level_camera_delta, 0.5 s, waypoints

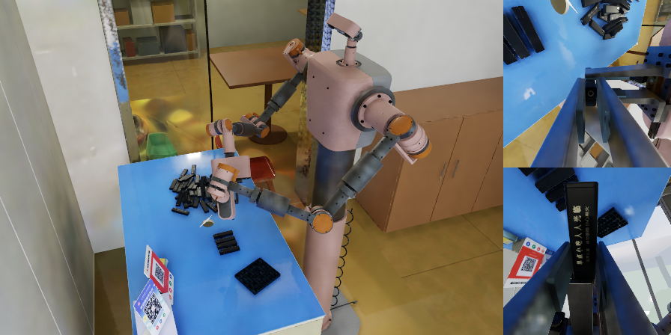R -67 962 1194, 10 71 -70, 99 -15 -1, 18. L -74 947 1166, 11 69 71, -10 -71 70, 9. Camera 1141, 0 56 83, 100 0 0

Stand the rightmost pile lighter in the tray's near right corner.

R500499499500500500516 L500500500500500500491
